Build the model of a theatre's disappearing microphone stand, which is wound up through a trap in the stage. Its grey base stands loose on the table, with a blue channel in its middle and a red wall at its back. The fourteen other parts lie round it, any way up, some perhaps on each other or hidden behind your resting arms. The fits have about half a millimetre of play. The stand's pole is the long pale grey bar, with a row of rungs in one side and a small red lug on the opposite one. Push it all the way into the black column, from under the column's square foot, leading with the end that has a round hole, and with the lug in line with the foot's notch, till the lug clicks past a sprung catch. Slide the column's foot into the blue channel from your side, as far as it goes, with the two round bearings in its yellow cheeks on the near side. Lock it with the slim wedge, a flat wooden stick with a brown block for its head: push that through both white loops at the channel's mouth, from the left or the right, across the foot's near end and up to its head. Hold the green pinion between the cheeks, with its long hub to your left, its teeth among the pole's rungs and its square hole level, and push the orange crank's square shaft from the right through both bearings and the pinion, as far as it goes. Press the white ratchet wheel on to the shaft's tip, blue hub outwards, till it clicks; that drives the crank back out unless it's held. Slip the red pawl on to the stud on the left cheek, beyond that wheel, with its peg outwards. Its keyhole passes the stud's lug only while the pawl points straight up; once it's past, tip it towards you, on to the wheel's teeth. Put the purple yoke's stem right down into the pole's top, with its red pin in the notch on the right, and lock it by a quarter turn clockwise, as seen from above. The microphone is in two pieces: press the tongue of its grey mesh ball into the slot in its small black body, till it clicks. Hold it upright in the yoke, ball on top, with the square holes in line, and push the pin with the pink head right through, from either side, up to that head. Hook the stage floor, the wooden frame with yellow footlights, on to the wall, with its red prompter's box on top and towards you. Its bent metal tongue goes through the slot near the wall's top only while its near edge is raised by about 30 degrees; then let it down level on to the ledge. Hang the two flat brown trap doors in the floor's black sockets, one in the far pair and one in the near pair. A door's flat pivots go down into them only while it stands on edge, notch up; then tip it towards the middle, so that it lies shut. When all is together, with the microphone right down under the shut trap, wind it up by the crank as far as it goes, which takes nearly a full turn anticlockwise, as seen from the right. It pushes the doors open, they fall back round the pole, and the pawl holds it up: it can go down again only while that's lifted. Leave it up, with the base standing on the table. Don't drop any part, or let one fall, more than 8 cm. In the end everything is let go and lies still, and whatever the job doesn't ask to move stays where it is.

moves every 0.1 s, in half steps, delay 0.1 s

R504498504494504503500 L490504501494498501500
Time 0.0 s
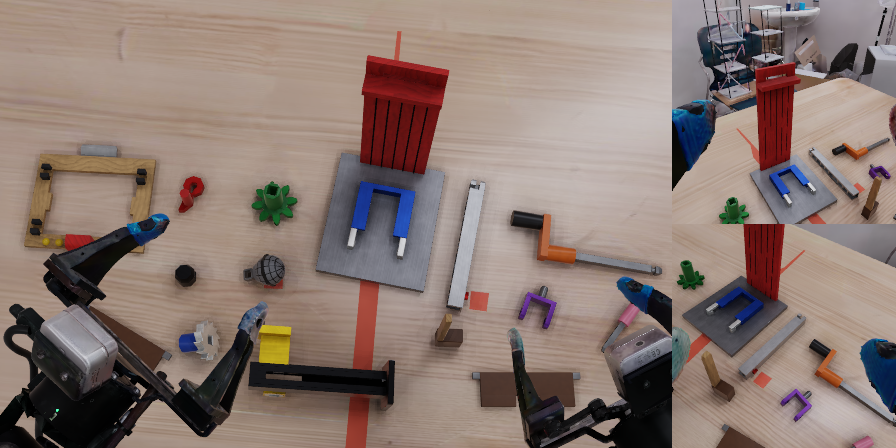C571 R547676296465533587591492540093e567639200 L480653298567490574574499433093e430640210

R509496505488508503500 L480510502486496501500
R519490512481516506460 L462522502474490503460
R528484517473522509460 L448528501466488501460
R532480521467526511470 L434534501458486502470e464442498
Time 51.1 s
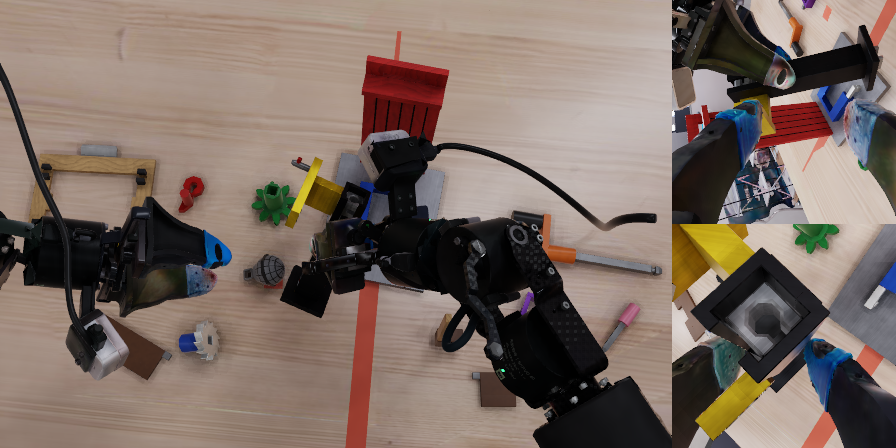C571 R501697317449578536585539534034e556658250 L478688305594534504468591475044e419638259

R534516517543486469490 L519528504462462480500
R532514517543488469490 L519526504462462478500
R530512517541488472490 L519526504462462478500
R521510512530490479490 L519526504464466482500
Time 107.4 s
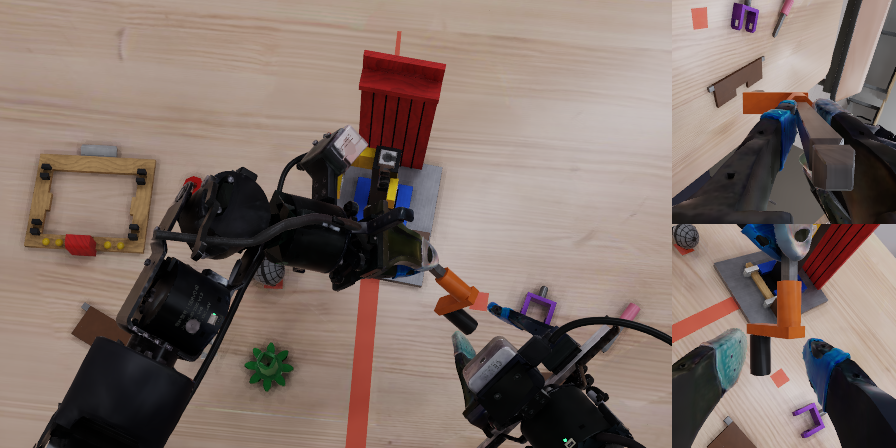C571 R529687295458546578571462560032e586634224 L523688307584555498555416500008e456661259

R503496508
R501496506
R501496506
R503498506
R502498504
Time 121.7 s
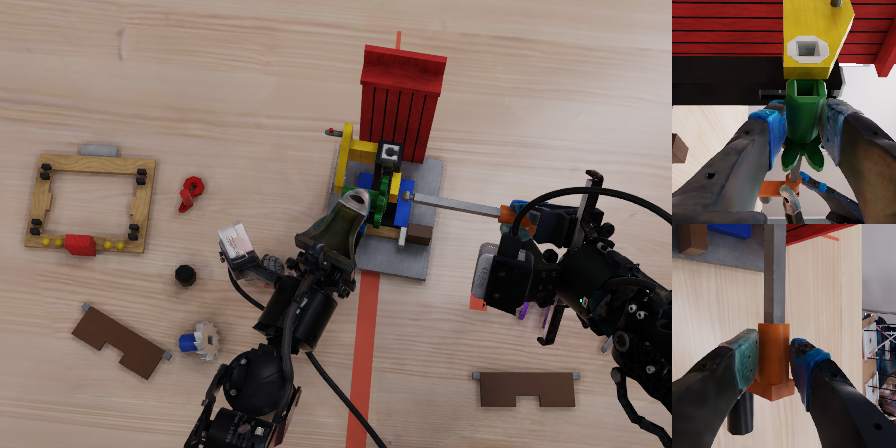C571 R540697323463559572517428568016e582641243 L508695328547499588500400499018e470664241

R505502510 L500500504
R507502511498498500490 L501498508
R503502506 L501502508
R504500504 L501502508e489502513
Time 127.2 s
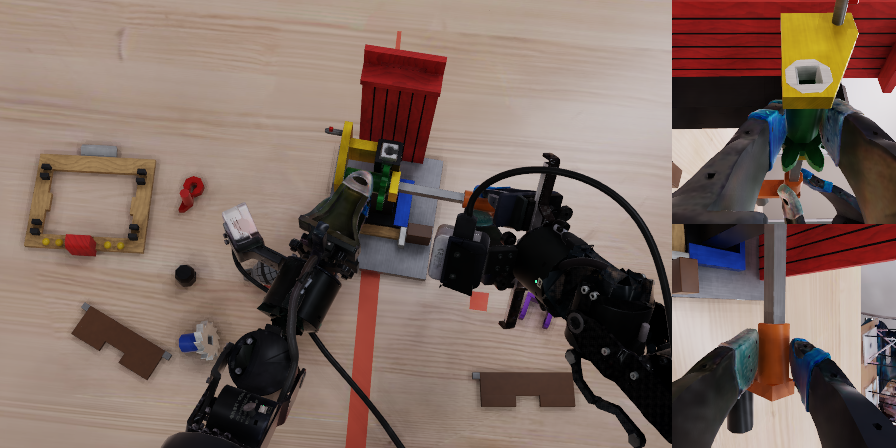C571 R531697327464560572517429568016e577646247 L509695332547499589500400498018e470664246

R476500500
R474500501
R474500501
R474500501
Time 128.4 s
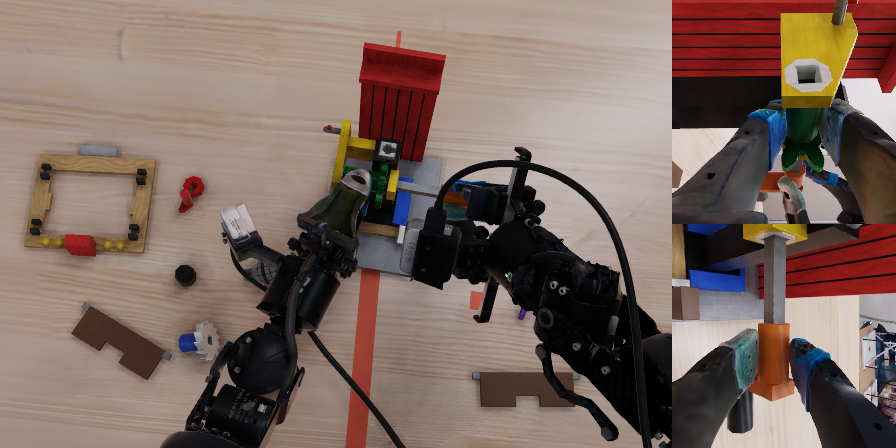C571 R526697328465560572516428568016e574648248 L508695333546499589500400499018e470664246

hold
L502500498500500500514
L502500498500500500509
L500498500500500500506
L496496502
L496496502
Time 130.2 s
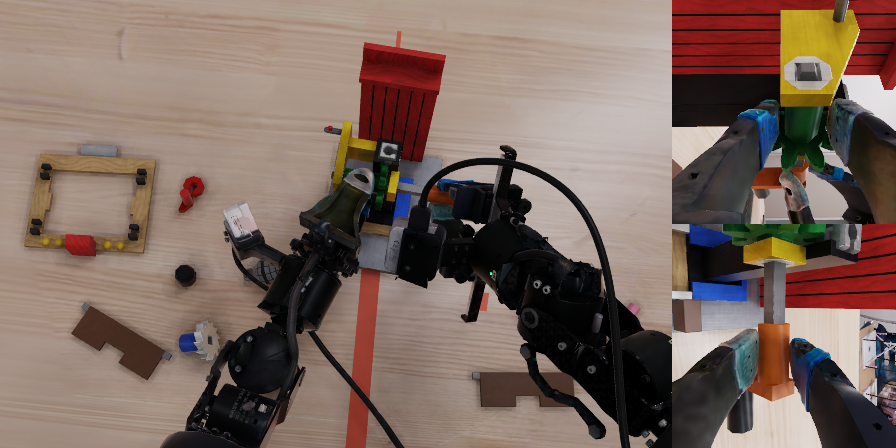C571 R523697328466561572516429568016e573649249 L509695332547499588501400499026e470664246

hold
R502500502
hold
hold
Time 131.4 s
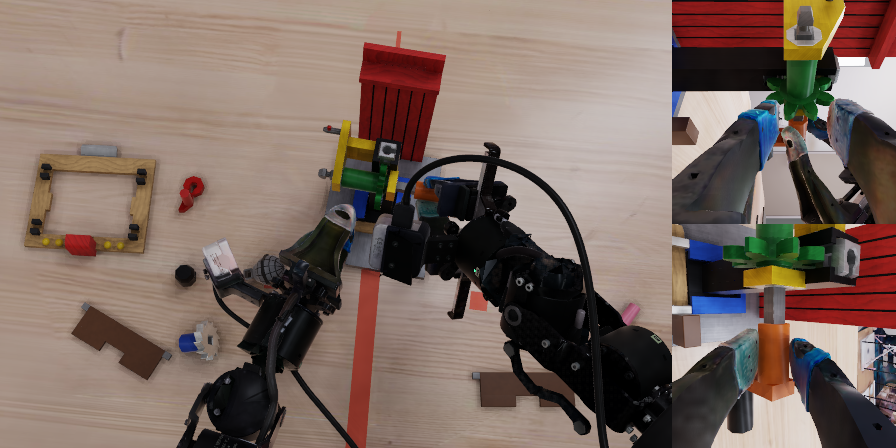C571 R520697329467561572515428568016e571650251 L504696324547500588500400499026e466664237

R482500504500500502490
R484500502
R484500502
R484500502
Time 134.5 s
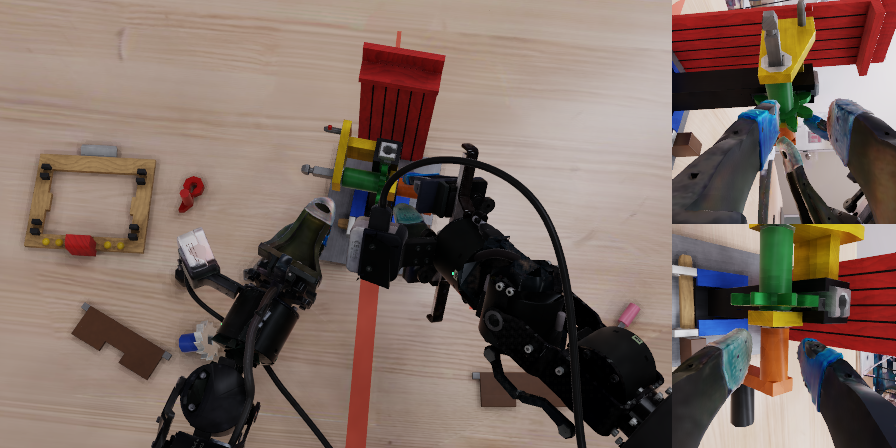C571 R516694325465561571515429569026e570651250 L496688324547504588517402495026e460663231

R459510448481488506500 L411424497513500545500
R434528446477482506500 L411422497513500545500
R416540442473478509500 L411424499513502547500
R410548441469478509500 L416428501513502545500
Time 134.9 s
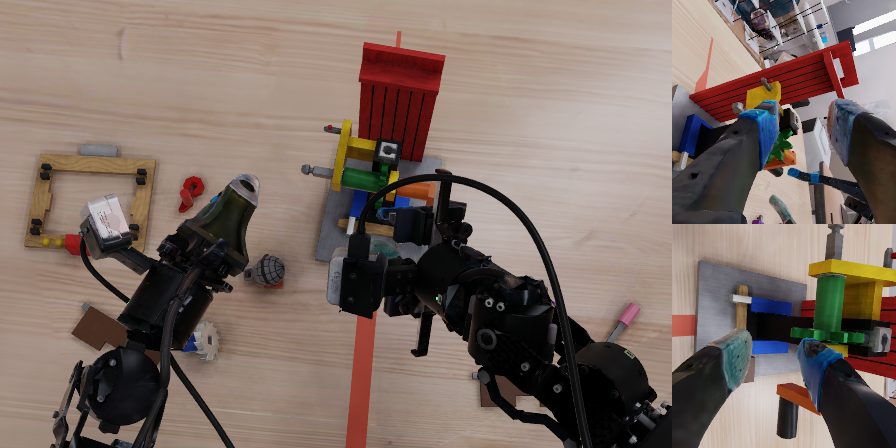C571 R504698315455569556510441580026e568652250 L478674324545511588547412487026e448659225

R416548444471478507500 L420432502512502543500e457478488
R414544448471478507500 L442450500507500531500e479488492
R414544448471478507500 L458464502506498519500
R421540452473480507534 L480486500503500510500
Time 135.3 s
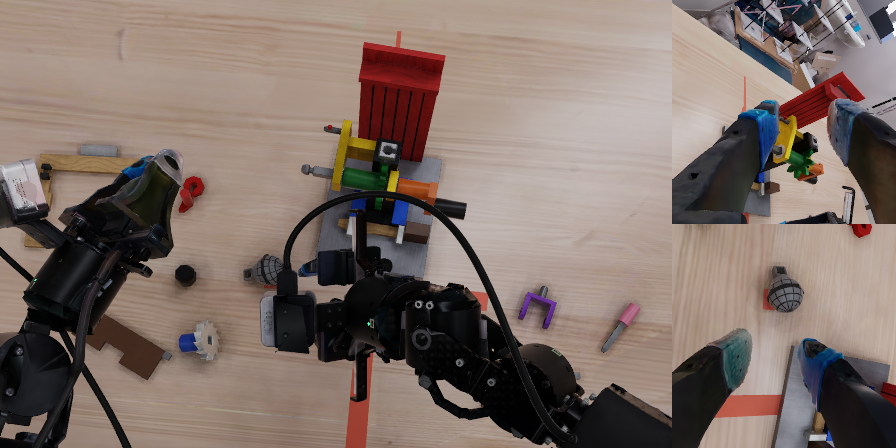C571 R486706304443575533499460591026e558655254 L466664324543516589565426482026e440656224

R427540453475482507534e453500533 L492496499
R448530467482486504520e465496532
R470522481490490501500 Le518508498
R487512493 Le518508500
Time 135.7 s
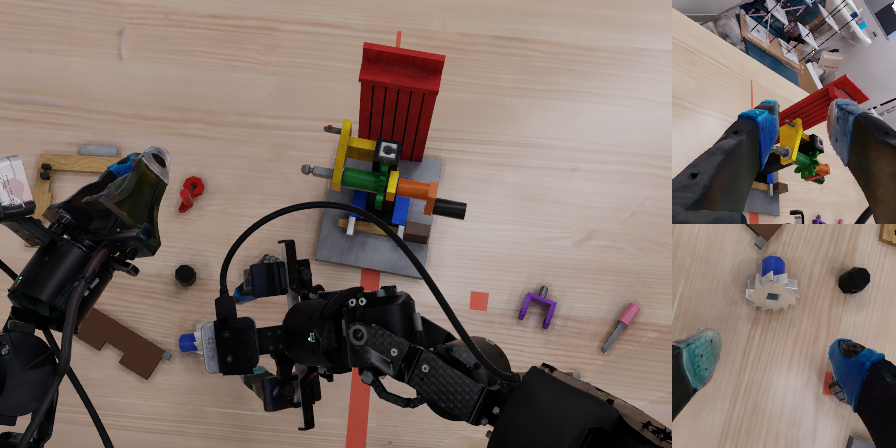C571 R474712296437576517491472596059e550656258 L465664324543517589567428482026e440656224

R498508498
hold
hold
hold
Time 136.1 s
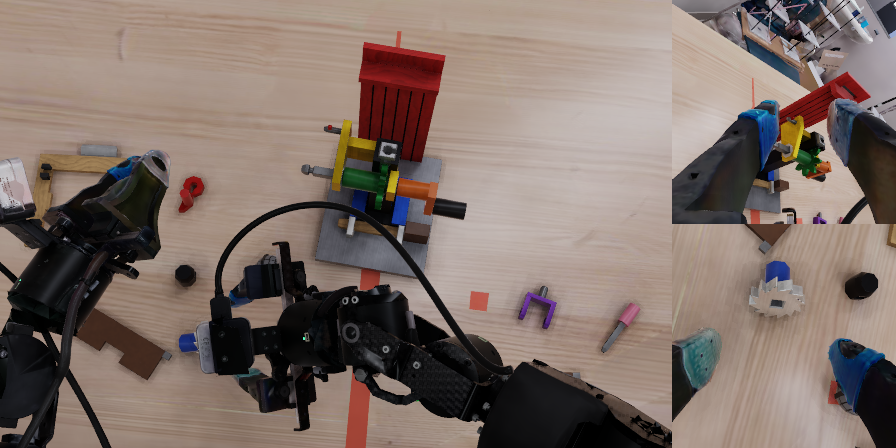C571 R474712296437576516491473596059e549656259 L465664324543517589566427482026e441656223

hold
hold
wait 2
R514494499502502500500 L500508498499506506500
R526488497 L499514494499512510500
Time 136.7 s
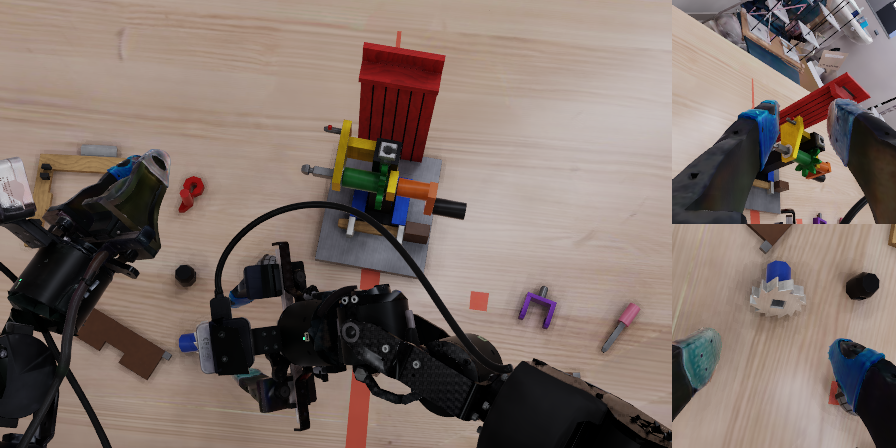C571 R474712296437576516490472596059e552656258 L466664323544517588567428481026e440656224

R552476495506506499500 L497530486500522522513
R571468491506508499500 L494544479501532532513
R587458489508510499500 L491554473500538536508
R592452491510512499500 L491558471500538538500
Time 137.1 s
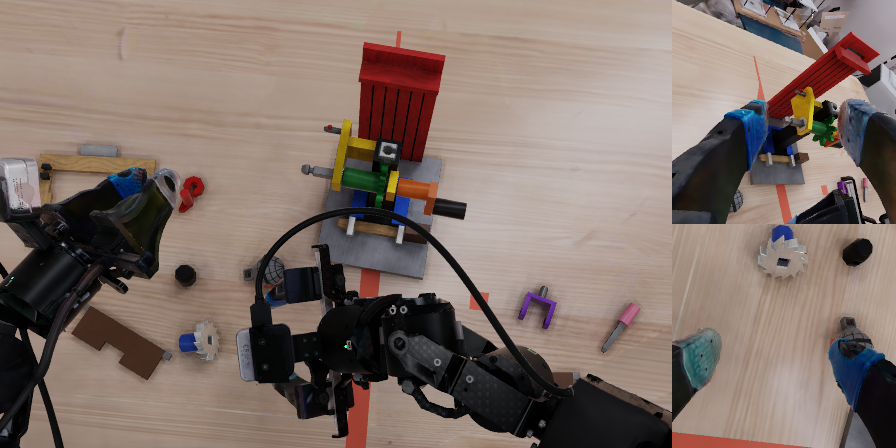C571 R487706295439576521493469595059e563653254 L466670320558524578573443463038e434653226

R593450488510512501500e591452465 L491560471500540540500
R594450490510510501500e587440465 L493558471498542540500
R595452488512508499500 L491556473500540540500
R592450491512510501500 L493556473500540538500e455466533
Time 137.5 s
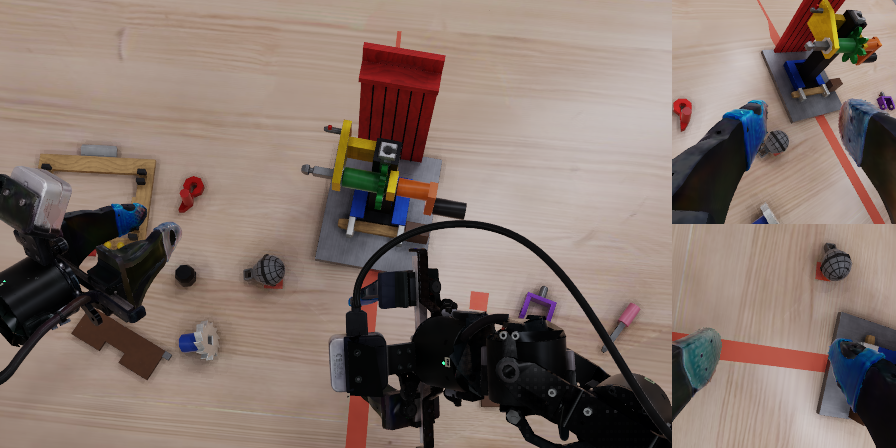C571 R505699293441575529500463593059e578644247 L465680314568540562574462444038e428649229

R587454489510510501500 L493554473500540538500e452460537
R582458492508510501500 L491554471500544540500
R557468492506506501500 L493554471500542538500
R538480494504504500500 L493554471500542538500
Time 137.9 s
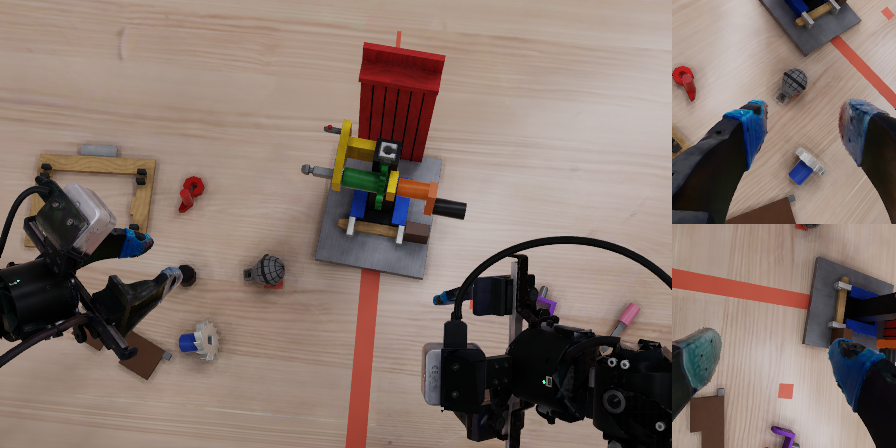C571 R523690291443573538506457590059e589631239 L463693307569561540559485421038e419642238

R516488496 L493554471502542538500
R504494500 L491552471502542538500
L491552471500542538500
L493552473502542538500
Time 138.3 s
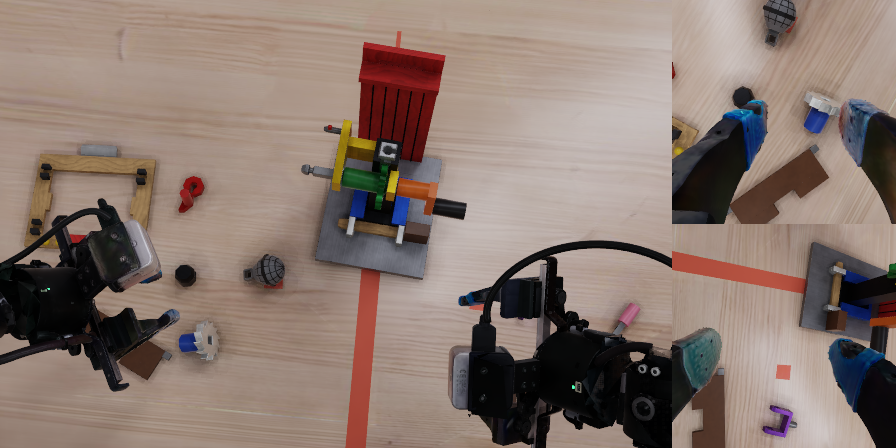C571 R525689291443573539506457590059e591628237 L462704301558579521535499406038e416638245

L493548475502538536500
L493544475501536534500
L498532480500528524500
L500522484499518514500
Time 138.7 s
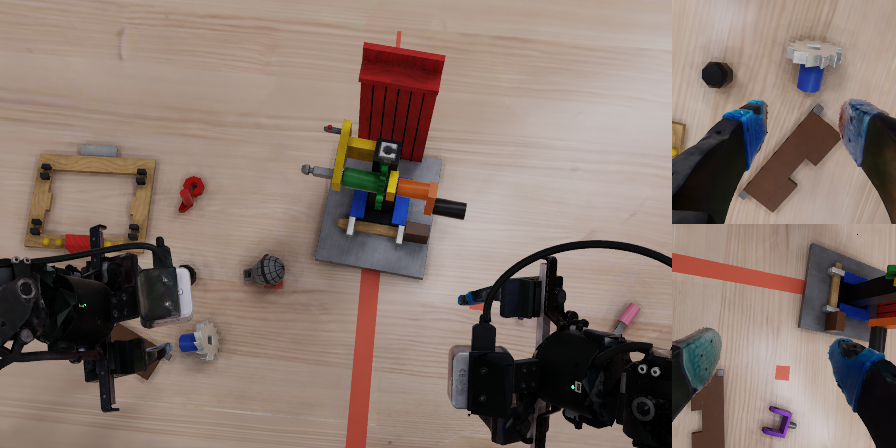C571 R525688291443572539507457590059e591628237 L460713296542590510510506401038e417638250

L499512492499508508500
L500506496e497494510
Le497492508
hold
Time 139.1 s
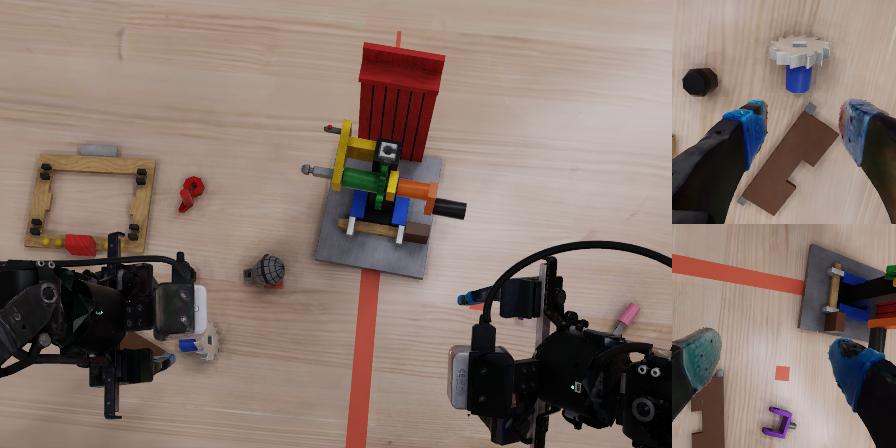C571 R525688291443572539507457590059e591628237 L460714295539592508505506400038e417638252

hold
hold
hold
hold
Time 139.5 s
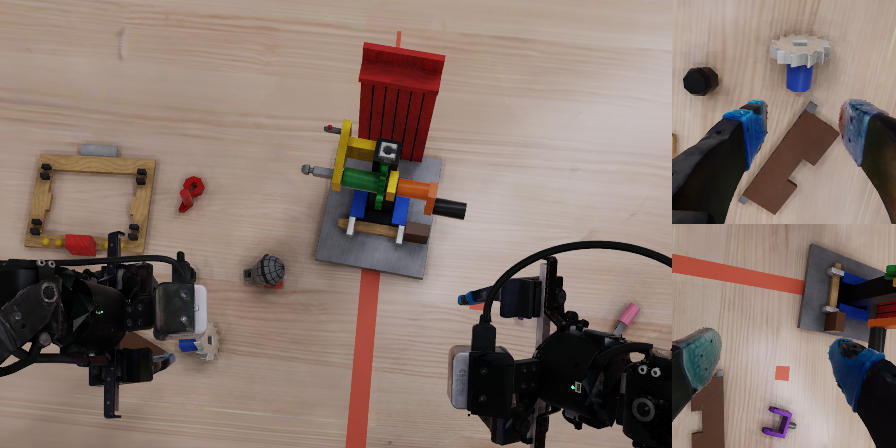C571 R525688291443572539507457590059e591627237 L460714296539592508506506400038e417638253

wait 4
L506520501500500500495
L510536503502500500495
L514538503
L512528501e510506521
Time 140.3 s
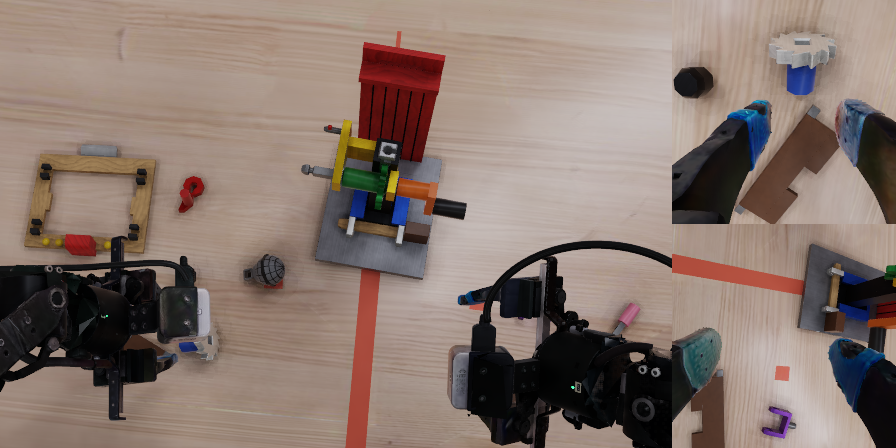C571 R525688291443572539507457590059e591627237 L460718296538592508506507400034e418640253

L510522503e506500523
L508518503
L506516503
L510514503
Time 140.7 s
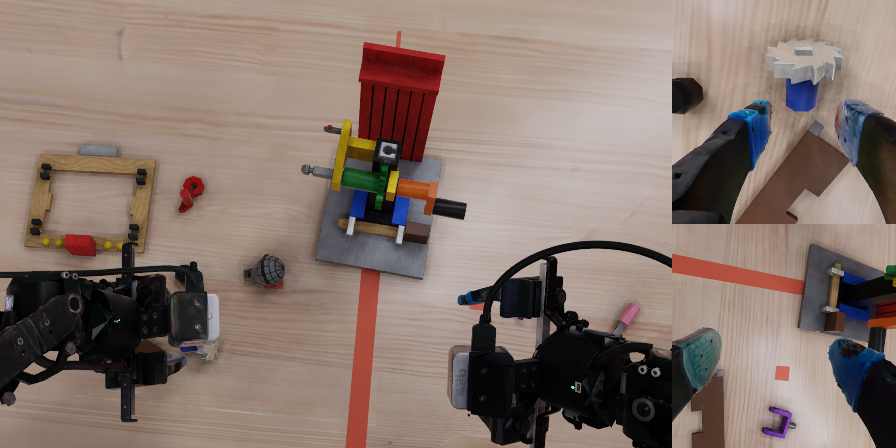C571 R525688291443572539507457590059e591627237 L462723296538592509506507400034e420641257

L510514501
L510514503e506498519
L510512501e504496522
L504506502500500502466
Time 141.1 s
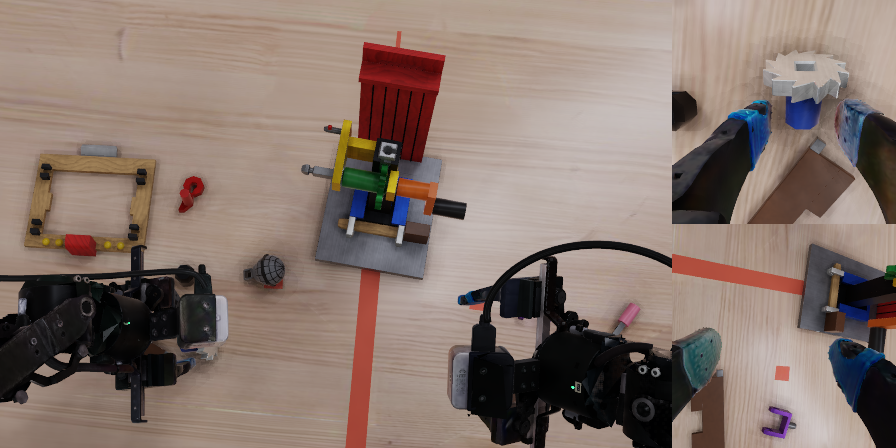C571 R525688291443572539507457590059e591627237 L463726296538592509506507400034e421642258

L502502502500500500466
L504500502500500500480
L502502500500500500483
L504500500500502500483
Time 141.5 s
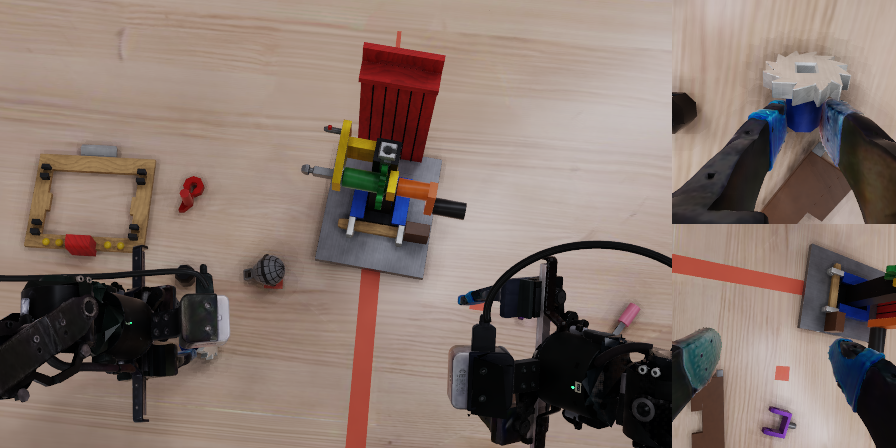C571 R525688291443572539507457590059e591627237 L463726296538592509507507400017e422642259

L504500500500502500483
hold
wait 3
R501504512502502502500 L500490500
R502506524503504506500 L500480500
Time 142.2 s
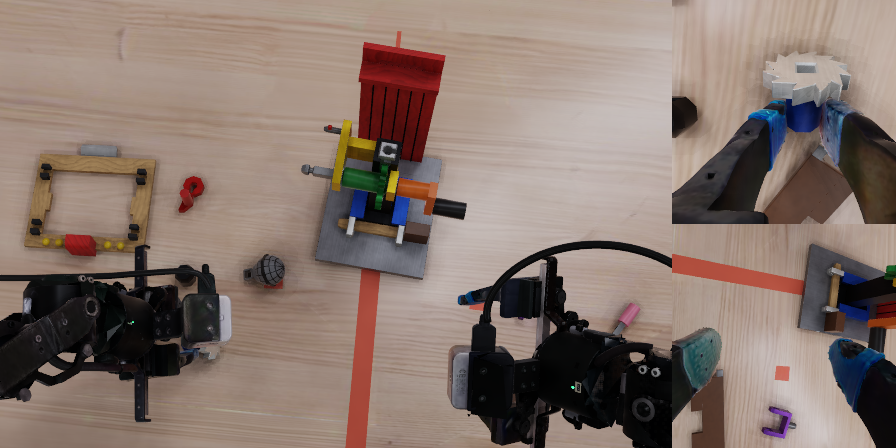C571 R525688291443572539507456590059e590629238 L464726296538592509506507400017e421641259

R505512554503508512460 L503466508506498501490
R508516576506510516460 L504456518514498503490
R512520595506512519460 L513454531530498501490
R512524601506512519474 L516460541543496504490
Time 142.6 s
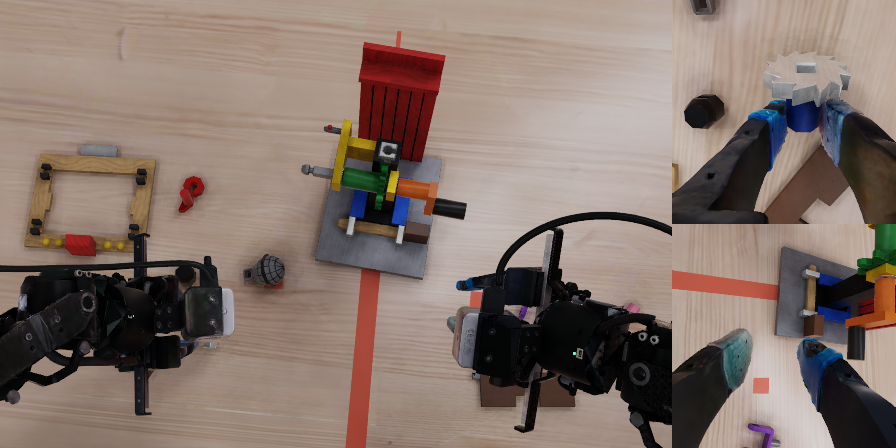C571 R525691303437563545518456588011e586634242 L465718301537591520507518402017e419639258

R515524605506514519489 L521468544551496505490
R512524601504514520500 L525470546553496505490
R509520584503512514500 L525472546553496505490
R503516566503510510500 L529472545555498504490
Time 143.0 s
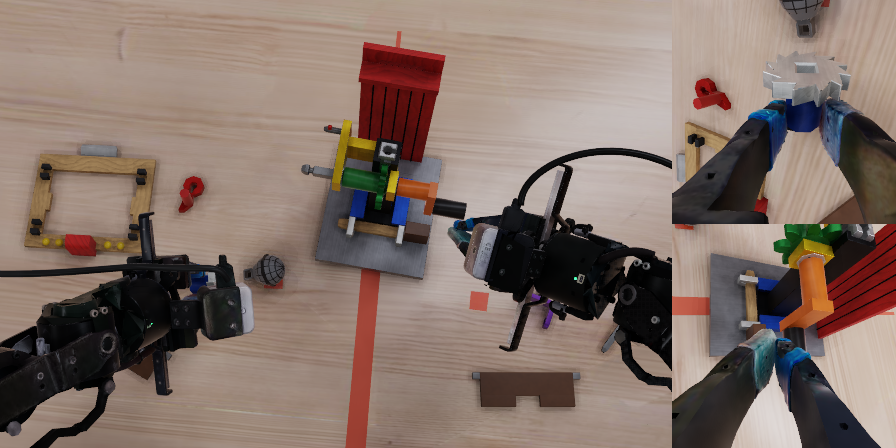C571 R527695322433552553532457584000e579642250 L468712312531578555508555417017e419640256

R496510539503504506500 L529474543553496505490
R492506521 L526476542553496505490
R497500510 L523478544553496505490
R497498506 L523480544553494507490
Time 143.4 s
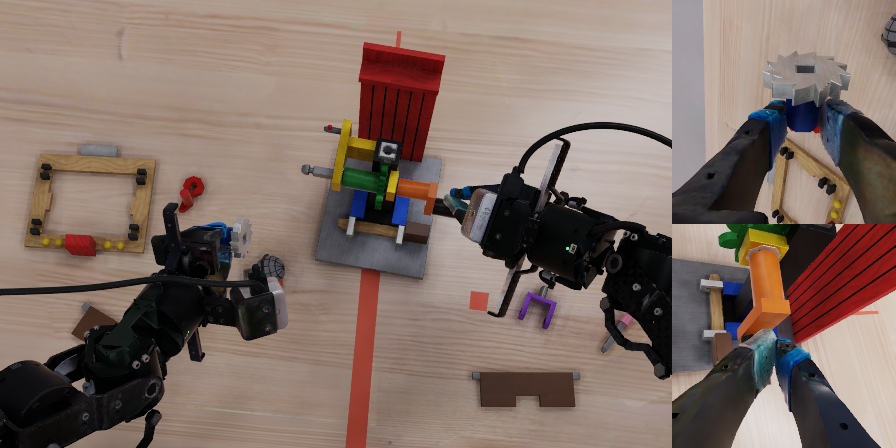C571 R526696328433550555536457583000e575645255 L474706323528550582506584446017e425646255

L523478546553494507490
L523478546553494505490
L521482544549494505490
L523482544547494505490e575542504
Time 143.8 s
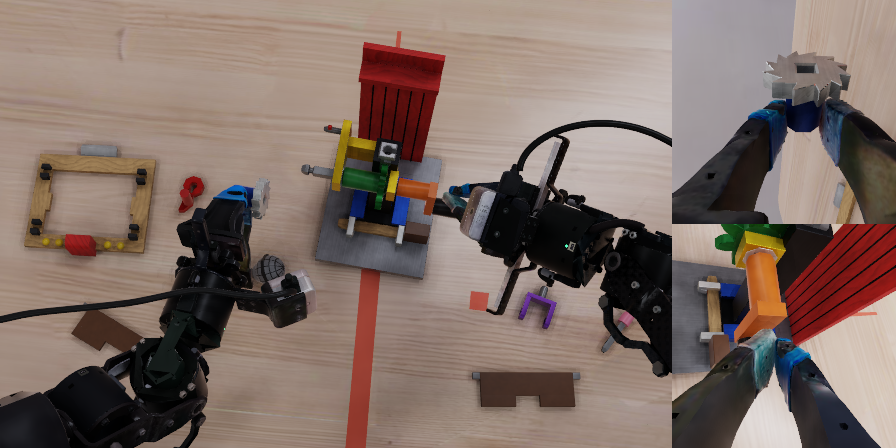C571 R526696328433550555536456583000e575645255 L478701332523517596503598482017e435654256

L525486530533496505490e566534497
L522494518518494502490
L521498504510498499490
L514502501
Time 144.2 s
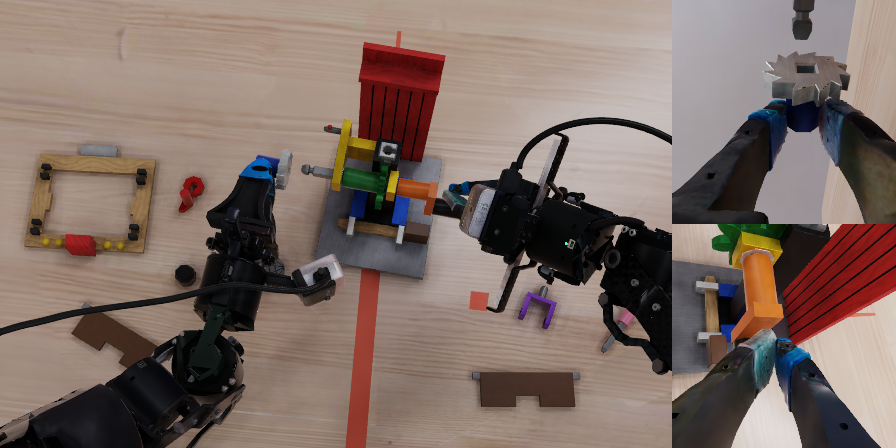C571 R526696328433550555535456583000e575645255 L484699336522501598501600499017e445659257

L506498501
Le505504491
Le503504490
L496500500
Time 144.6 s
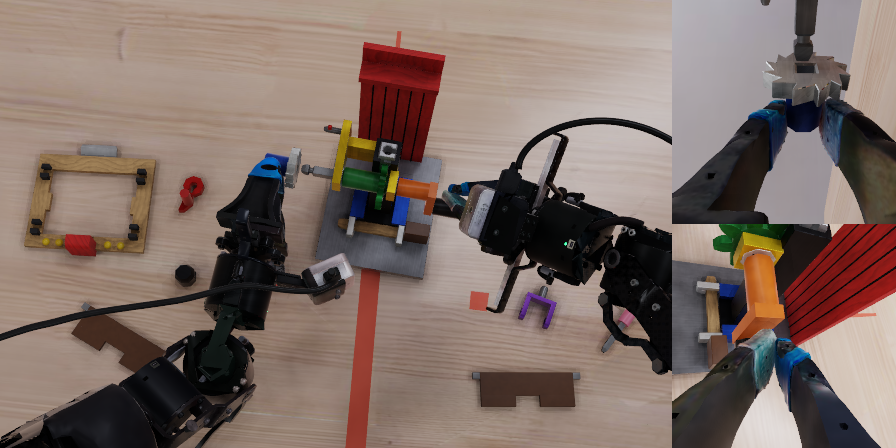C571 R526696328433550555535456583000e575645255 L485698337521499598501600501017e447660257

L498502498
hold
hold
L500500496498496502490
L502498496498494504490
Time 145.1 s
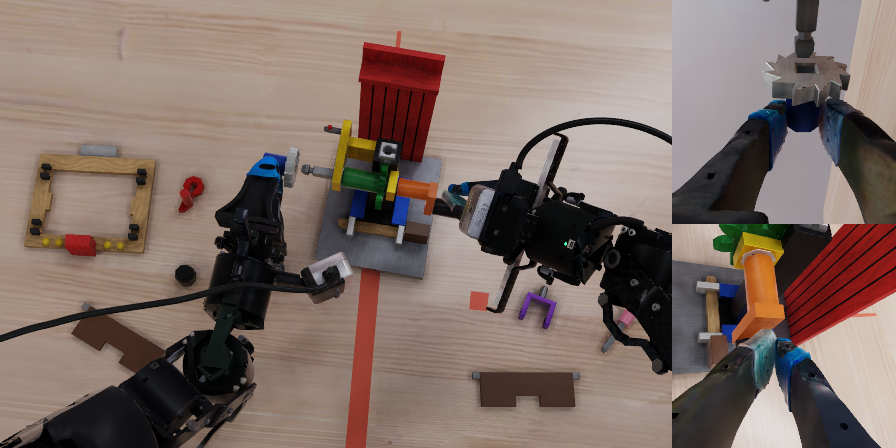C571 R526696328433550555535456583000e575645255 L485699337520500598500600500017e447660257

L502494498
L502496500
hold
hold
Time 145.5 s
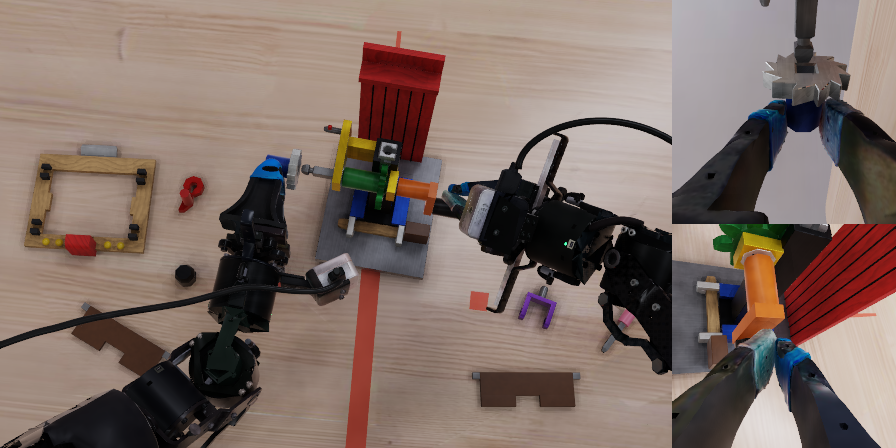C571 R526696328433550555535456583000e575645255 L485698336519501598499600499017e447660256

hold
hold
L500498500
L502498500
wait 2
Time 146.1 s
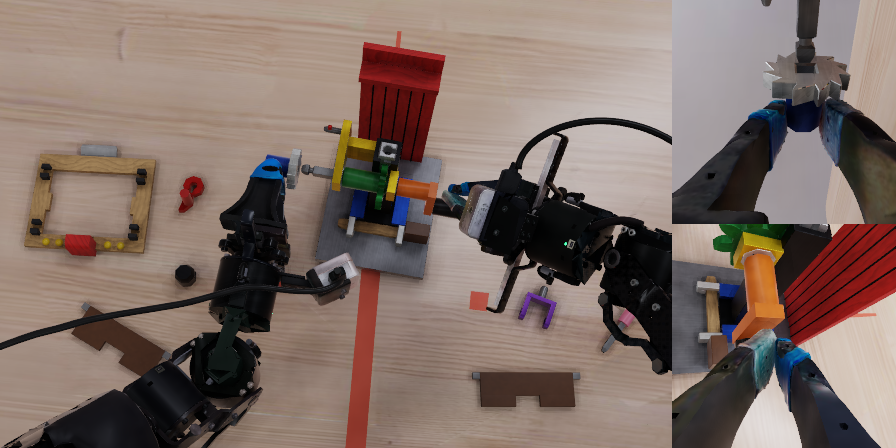C571 R526696328433550555535456583000e575645255 L485698336519501598499600500017e447660256

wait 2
L504500500
L506500499
L510500499
L508500499
L510500499
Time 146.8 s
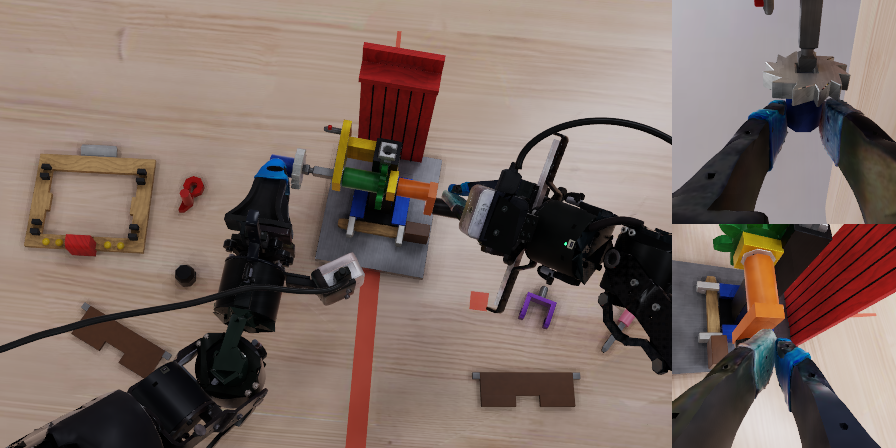C571 R526696328433550555535456583000e575645255 L487698336519500598500600500017e448661256

L510500499e511506487
L508500497e509506487
L500502498
hold
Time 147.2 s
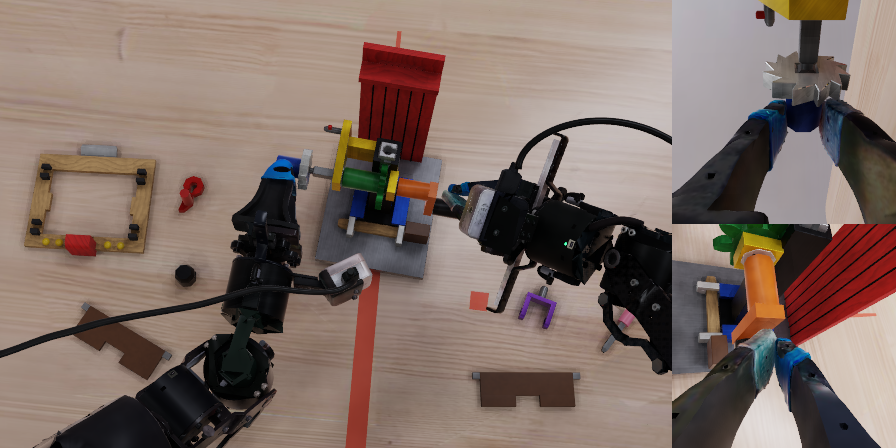C571 R526696328433550555535456583000e575645255 L488698336518501598499600499017e450661254

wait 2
R498500500 L508500499
R496500498 L516500496
L521498494
L519500494
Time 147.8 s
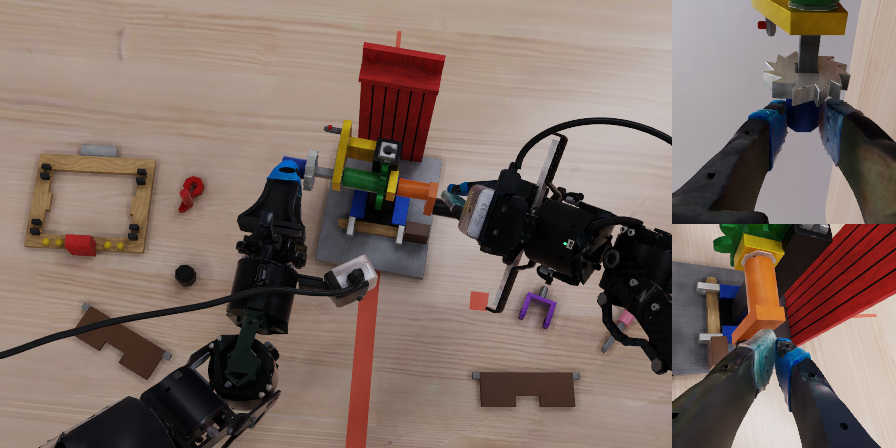C571 R526696328433550555535456583000e575645255 L490698336518501598499600500017e450662254

L514500497
R496502500 L514500497
R494500501 L514500497
R494500501 L514500497
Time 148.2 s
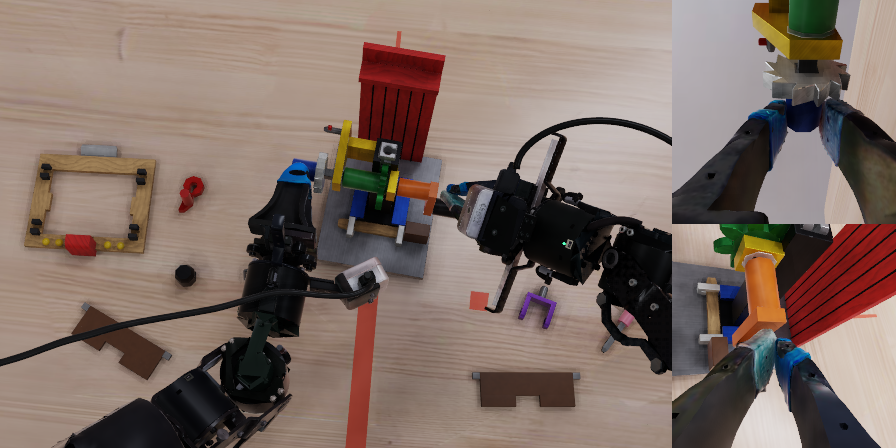C571 R525696328433550555535456583000e574645255 L492698335518501598500600499017e452662254

R494500501 L516500496
R492500501 L519500494
R492500501 L519500494
R492498501 L518500494500506500490
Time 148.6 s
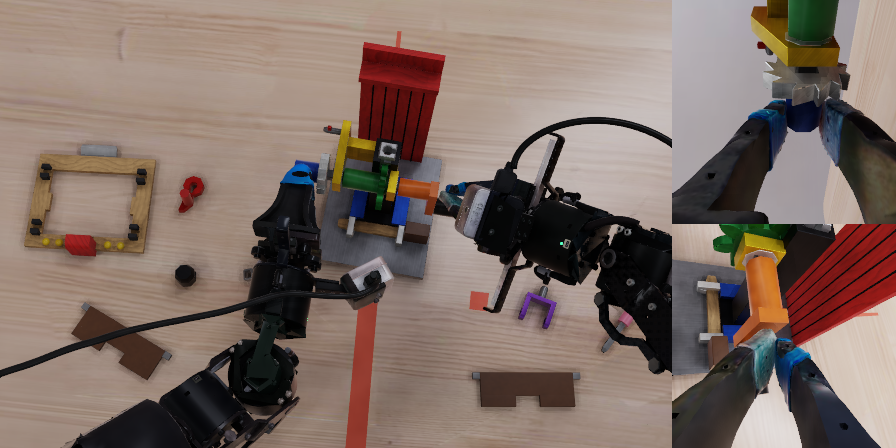C571 R525697328434551555535456583000e574645255 L493698335516501599500600499017e453662254

R494498499 L514500497500506500490
R494498501 L510500497
R494498501 L508502497
R496498500 L506502497
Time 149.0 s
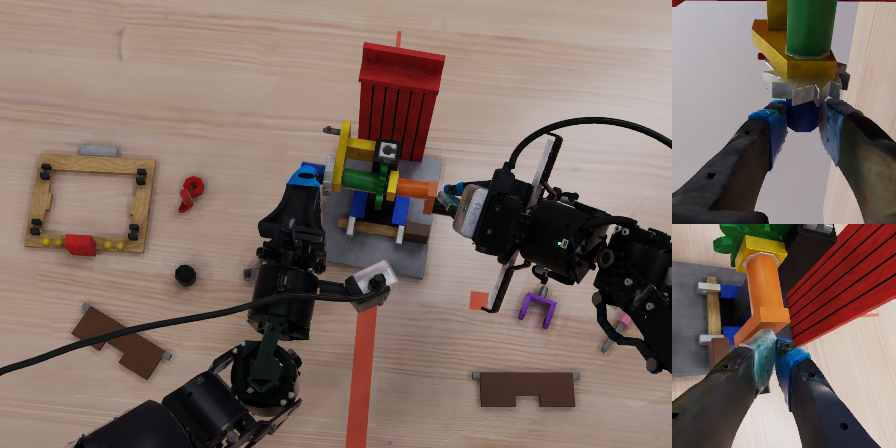C571 R525697328433551555535456583000e574645255 L494698334518501598500600499017e453662254

L506500497
L506500497
L504500498
L504500500
L504500500
L504500500
L504500500
R502500500 L500500500500500500514
R506500499 L496500500500500500511
R510500499 L494500501500498500508
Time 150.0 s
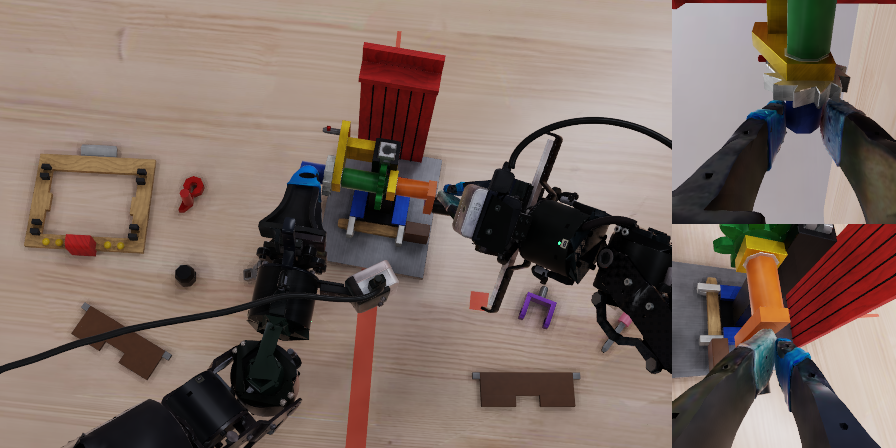C571 R525697328433550555535456583000e574645255 L495698334520501598499600499027e453662254

R518500498 L488498503
R522500498 L488498503
R520502498 L488498503
R516504498 L488500503
